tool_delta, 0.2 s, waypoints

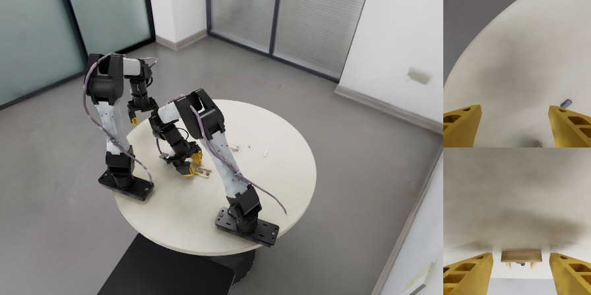R -102 862 769, 45 87 -18, 37 0 93, 56. L -316 800 981, 0 100 -3, 92 1 39, 68. Camera 877, 0 70 71, 100 0 0

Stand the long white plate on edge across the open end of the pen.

R498504476496509501501 L500500500500499500501
